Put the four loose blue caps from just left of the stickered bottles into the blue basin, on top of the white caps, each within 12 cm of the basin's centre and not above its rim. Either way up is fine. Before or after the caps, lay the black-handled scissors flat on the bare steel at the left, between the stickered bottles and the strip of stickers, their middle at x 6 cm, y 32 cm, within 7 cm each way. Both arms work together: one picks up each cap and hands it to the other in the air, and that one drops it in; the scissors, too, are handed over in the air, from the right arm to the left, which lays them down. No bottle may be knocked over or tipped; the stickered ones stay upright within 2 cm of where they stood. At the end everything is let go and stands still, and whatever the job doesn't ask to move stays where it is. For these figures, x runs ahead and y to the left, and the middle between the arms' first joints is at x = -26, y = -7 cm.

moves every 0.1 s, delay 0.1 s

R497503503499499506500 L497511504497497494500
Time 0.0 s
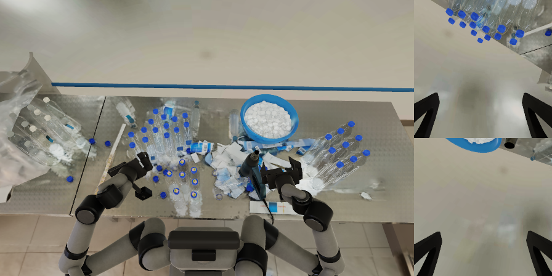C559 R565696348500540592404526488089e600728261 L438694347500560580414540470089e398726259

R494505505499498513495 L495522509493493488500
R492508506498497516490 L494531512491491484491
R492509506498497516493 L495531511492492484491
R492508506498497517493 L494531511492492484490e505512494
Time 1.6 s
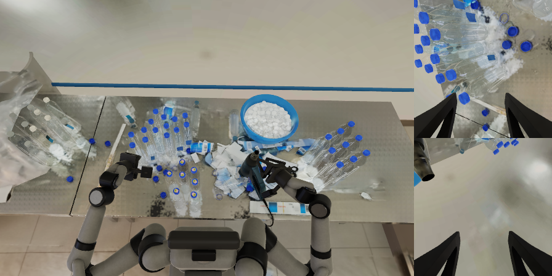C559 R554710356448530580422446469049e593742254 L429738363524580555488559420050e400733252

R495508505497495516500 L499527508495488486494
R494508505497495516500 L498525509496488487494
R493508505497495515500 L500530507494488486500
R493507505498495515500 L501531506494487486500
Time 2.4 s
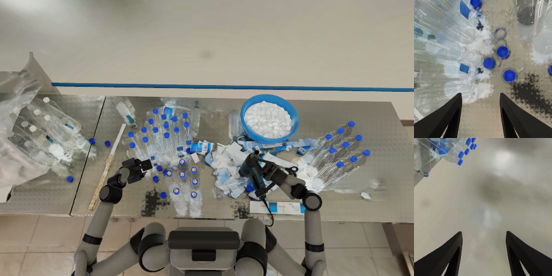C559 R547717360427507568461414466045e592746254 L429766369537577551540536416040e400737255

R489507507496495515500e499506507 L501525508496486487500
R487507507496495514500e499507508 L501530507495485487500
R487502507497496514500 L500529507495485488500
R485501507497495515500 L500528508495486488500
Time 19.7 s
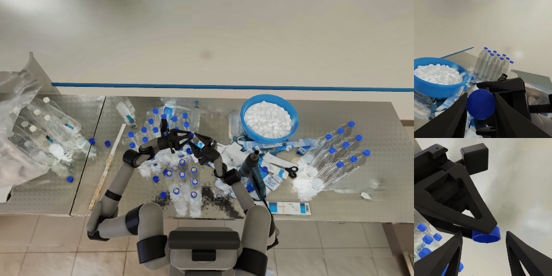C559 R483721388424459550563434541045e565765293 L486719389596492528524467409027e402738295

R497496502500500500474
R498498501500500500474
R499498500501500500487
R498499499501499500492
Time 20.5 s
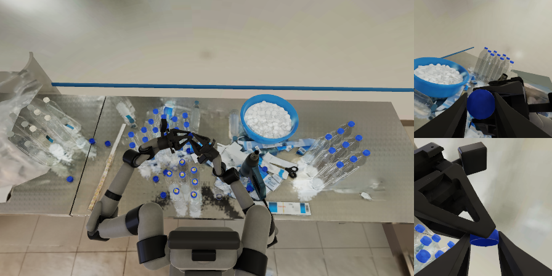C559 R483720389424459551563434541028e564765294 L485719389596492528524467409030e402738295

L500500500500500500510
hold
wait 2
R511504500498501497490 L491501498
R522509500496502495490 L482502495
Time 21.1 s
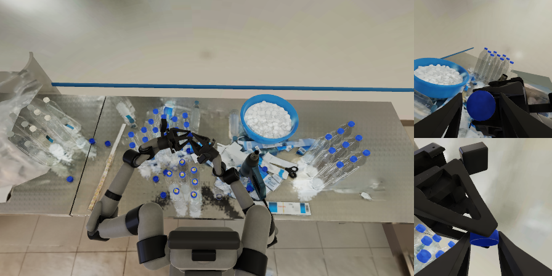C559 R483720388424460551562434541028e565765293 L485719389596492528524467409039e402738295

R529512507492504490490 L478510495500500503500
R528515514487504486490 L482519494500501505500
R528509516487504485490 L483523496500500507500
R527507516489504485490 L483524497500500508500
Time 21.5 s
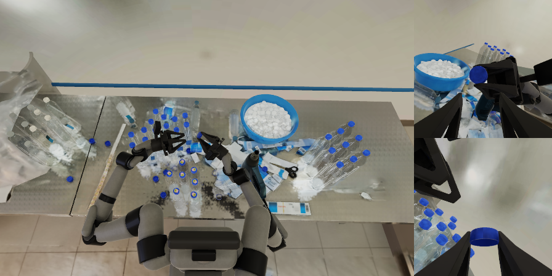C559 R494724393423479560555431547028e573762291 L478723386596496527524469408039e399736291

R526507515489504485490 L483525498500500508500
R527508516488505485490 L483525499501500508500
R527507517488504485490e526471512 L484526498501500508500
R527507517488503485490e525469513 L484526498500499508500
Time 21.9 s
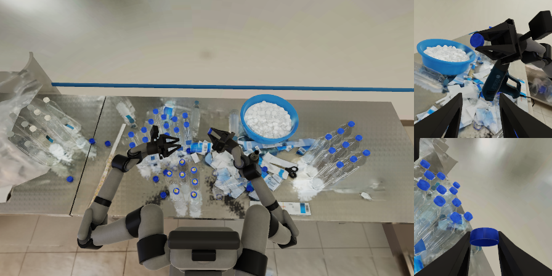C559 R505727400425506566544429555028e582754293 L472732385596507526527473407039e397734287

R529507518489504485490 L484526497500499508500
R530510518490504487490 L484525497500500508500
R529512517490503488490 L484526497500500508500
R530512518490503488490 L484525497500500508500
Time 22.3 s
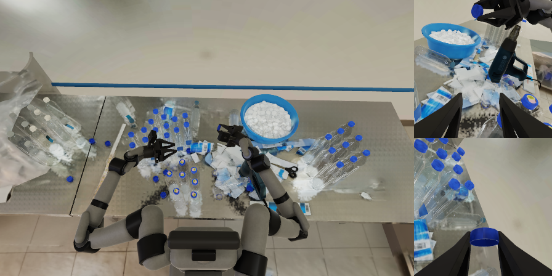C559 R516731407432530567533431564028e589744298 L466742384595517526529477407039e396732284

R531512518491503489490 L484526496500499509500
R531513518492503490490 L484527496500499509500
R529514517492503491490 L486526496500500509500
R528515517493502491490e506478509 L486526495500500509500
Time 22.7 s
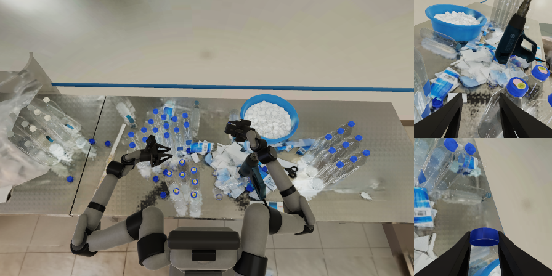C559 R528736414440548565526435572028e593736302 L461752383592529526532481407039e395731282

R530515517493502490490e504480510 L485525495501499509500
R530514517494502490490 L487526495500499508500
R528514517495502491490 L488527494500499508500
R526516517494502492490 L486527494500499509500
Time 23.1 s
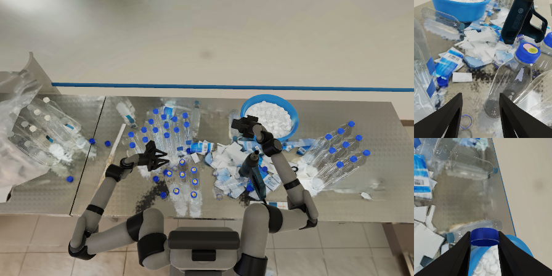C559 R541744422451563560520441578028e593729307 L455763380587540527535487407039e394730279

R525516516494503492490 L487526494500499509500
R522515516496502492490 L487526495500499509500
R522516517496502493490 L486526495501499509500
R523517516495502493490 L486525496501499509500
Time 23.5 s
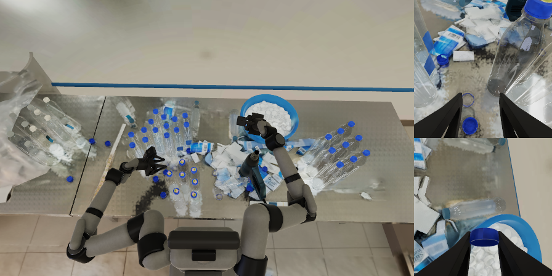C559 R551752427460572557517445582028e591726311 L451772378583550527536490407039e393730277

R521518516496502493490 L486526496500498509500
R521518517497503493490 L486526496500499509500
R519519516496503493490 L487526495500499508500
R518520515496502493490 L486526497500499508500
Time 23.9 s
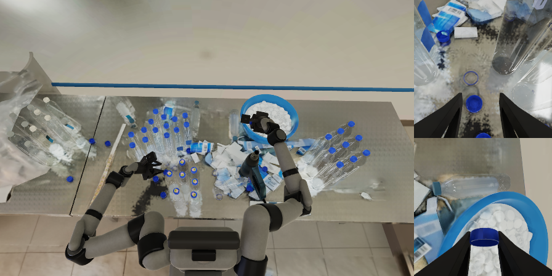C559 R561760434471579554516449584028e587725317 L446781376576559527537496407039e393729276

R516516515497502494490 L487525498500499507500
R514514512497502495490 L488520500500499506500
R510511510498501496490 L490512502501500506500
R504505506 L493505504502500504500
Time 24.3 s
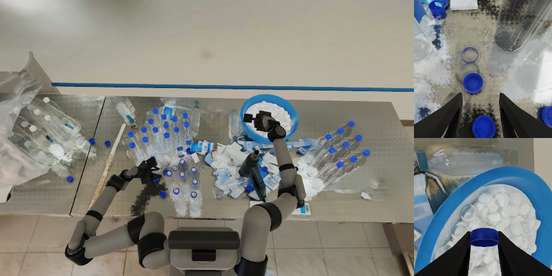C559 R568768439480584550515452586028e582723322 L442791374570566526537497407039e393729276

R503504505499500498490 L496504505
R506505506499501497490 L498506505501499502500
R506506505 L498505505
R504505504499500498490 L497502506
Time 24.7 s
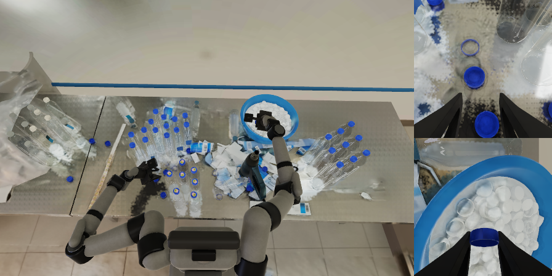C559 R571771441483586549514453587028e579722325 L442794374569568526536499407039e393729277

R504503504 L497503506501499502500
R504501505500501498490 L498504505
R504501505 L498503505
R504503504500500499490 L497503505
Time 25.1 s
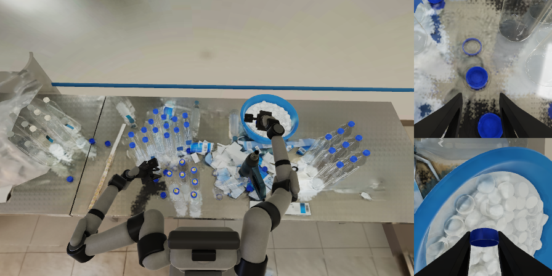C559 R572774442486587547514454588028e576721327 L441796376567569526536500407039e394730278

R503501503 L498502503
R501498503 L498500502
R500496503 L498500502
R501497502 L498500502
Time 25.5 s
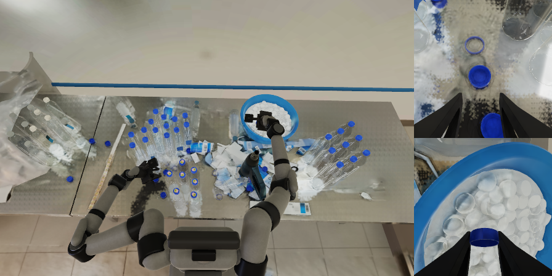C559 R573774442487587547513455588028e575721328 L441796376567569527537500407039e394730279

R501498501 L498500502
R501498501 L498500501
R502499501
hold
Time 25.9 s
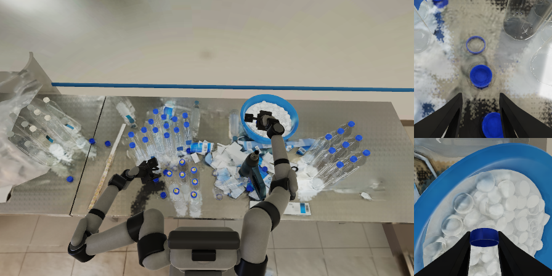C559 R573774443487587547513455588028e575721328 L441796376567569527537500407039e394730279

R502499500
hold
hold
R502506502 L505505502
R503512503 L510511504
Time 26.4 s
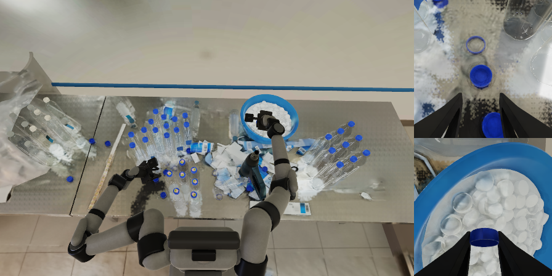C559 R573774443487587548513454588028e574721329 L441797376567569527537500407039e394731279

R503515503 L511511505
R498513503 L508506507
R497508504 L509503508
R497506505 L513503507
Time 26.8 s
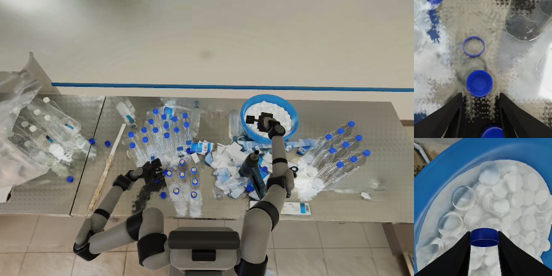C559 R576780444487587547514454588028e570720331 L445801378567569527537500407039e397735281

R497504504 L512503506
R495503502 L509501507
R495501502500500500514 L504500505500500501480
R497500501500500500513 L501499503500500501480
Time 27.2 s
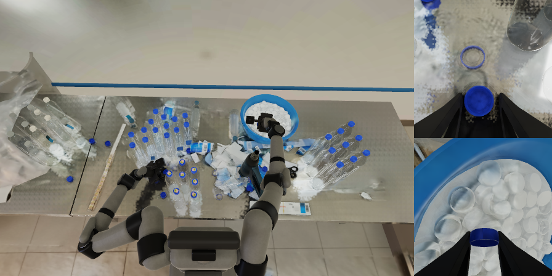C559 R576781445487587547513454588029e568720333 L449802379567569526537500407034e398738282

R498500500500500500509 L499499501500500501490
R499500500 L500500500500500500492
L500500500500500500492
L500500500500500500492
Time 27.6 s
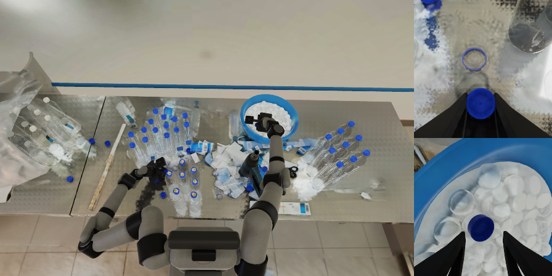C559 R575781445487587547513454588039e568719333 L449802380567569527537500407028e398738282

R498486498 L498495500
R495472496501500501500 L497489499
R491467491503499502500 L497484498
R491473485503500503500 L500482497500500498490
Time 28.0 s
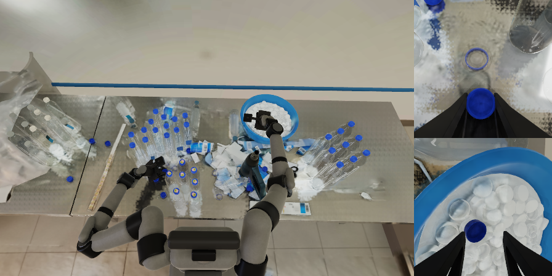C559 R571770445485584551513450586039e574720329 L448798380567569527537501407028e397736282

R487483479502500504500 L501485496
R492495484e515510485 L501492497e499499495
R485488483502499504506e515510483 L506484499500499496490e499501495
R471477477503498507506 L510474499499499492490
